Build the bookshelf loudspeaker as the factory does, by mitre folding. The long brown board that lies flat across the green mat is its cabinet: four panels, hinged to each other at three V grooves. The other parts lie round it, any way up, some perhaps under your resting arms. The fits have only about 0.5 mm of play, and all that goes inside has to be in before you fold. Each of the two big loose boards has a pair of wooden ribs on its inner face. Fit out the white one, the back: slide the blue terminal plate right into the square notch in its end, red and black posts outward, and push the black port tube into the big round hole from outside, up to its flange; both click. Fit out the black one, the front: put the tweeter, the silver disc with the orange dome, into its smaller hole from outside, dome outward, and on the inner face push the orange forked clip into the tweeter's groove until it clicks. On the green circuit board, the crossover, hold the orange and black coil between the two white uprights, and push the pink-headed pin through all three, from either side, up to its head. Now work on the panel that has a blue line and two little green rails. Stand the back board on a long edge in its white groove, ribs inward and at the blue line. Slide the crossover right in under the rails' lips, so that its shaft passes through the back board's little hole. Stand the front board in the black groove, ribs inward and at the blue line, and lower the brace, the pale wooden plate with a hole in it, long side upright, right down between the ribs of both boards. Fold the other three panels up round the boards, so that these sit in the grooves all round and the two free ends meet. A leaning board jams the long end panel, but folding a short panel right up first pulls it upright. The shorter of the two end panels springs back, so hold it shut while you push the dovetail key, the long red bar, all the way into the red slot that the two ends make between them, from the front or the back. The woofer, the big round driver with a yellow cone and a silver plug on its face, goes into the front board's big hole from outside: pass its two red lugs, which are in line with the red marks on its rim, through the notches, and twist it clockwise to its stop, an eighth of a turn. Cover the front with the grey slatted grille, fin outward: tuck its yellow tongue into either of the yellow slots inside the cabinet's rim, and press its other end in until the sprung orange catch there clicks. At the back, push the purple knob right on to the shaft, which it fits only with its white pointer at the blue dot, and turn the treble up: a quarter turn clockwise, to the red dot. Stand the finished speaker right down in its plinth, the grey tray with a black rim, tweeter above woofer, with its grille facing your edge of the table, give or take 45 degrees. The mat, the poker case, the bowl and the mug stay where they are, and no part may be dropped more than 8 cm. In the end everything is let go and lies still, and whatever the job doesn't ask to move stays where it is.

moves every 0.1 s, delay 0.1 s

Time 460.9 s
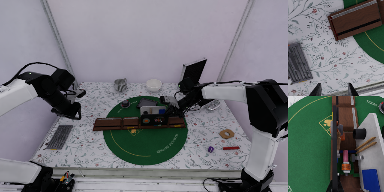C540 R526641374428569499496497600006 L420622355509597523596498472036

R503509503
R501510502498501500495
R500512501498501499495
R500513501
R500514501498501498495
R500514500497501498495
R500514500497501499495
R499513500497501499495
R499513500
R499513500497501499495
R500513500497501499495
R500513500497501499495
R499513500
R499503500499500500495
R499493499500499501495
R501493501499501501495
R503493503498502501495
R504497503498502501495
R503500503
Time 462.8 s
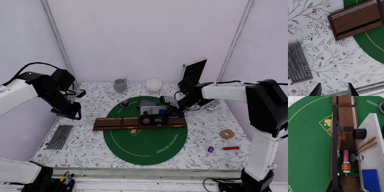C540 R526641373428570499496497600006 L420622355509597523596498472036

R503500503
R503500503
R503500503
R503500503
R502500502
hold
R501502501
R501503501
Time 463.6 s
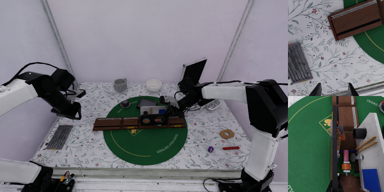C540 R526641374428570499496498600006 L420622355509597523596498472036

R501505500
R501506500
R501507500
R501509500
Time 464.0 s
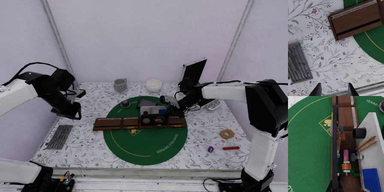C540 R526641374428569498497499600006 L420622355509597523596498472036

R499511499
R497512498500499498495
R497513498
R498513499501500497495
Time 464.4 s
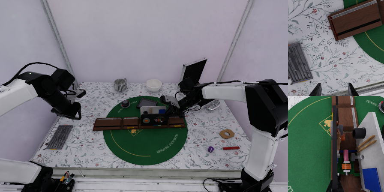C540 R526641374427568498497499600006 L420622355509597523596498472036

R498513499501500497495
R498513499501500497495
R498513499
R498513499
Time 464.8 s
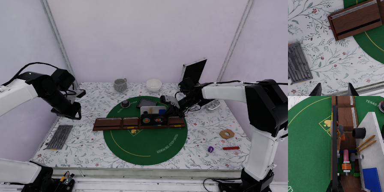C540 R526641374427568498497499600006 L420622355509597523596498472036

R498513499
R498513499
R498513499
R498513499
R499503499500499499495
R499494499500500501495
R500494499501499500495
R500493498
R499496498
R499499499
hold
hold
hold
R499499498
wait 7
R500501499
R500503499
R500504499
R500506499
R500507499
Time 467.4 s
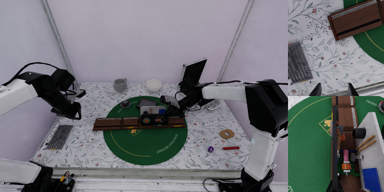C540 R526641374427568498497499600006 L420622355509597523596498472036

R500509499
R499510499500500498495
R499512499
R498513499499500497495
